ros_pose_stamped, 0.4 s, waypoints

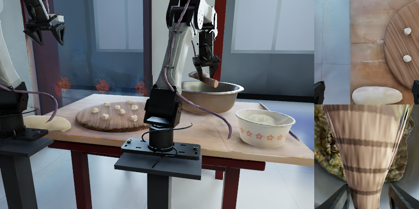R 463 -332 164, 26 -7 -96, 25 -96 13, 40. L 280 277 309, 46 0 -89, 0 -100 0, 90. Camera -507 -332 294, 94 21 -26, 22 -98 0
right_pose: {position: {x: 0.4627, y: -0.3324, z: 0.1637}, orientation: {x: 0.982, y: 0.132, z: 0.127, w: 0.051}}
right_gripper: {position: 0.0400}
left_pose: {position: {x: 0.2798, y: 0.2771, z: 0.3089}, orientation: {x: 0.971, y: -0.001, z: 0.238, w: 0.000}}
left_gripper: {position: 0.0896}

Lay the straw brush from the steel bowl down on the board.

right_pose: {position: {x: 0.4668, y: -0.3324, z: 0.1637}, orientation: {x: 0.981, y: 0.132, z: 0.135, w: 0.052}}
right_gripper: {position: 0.0000}
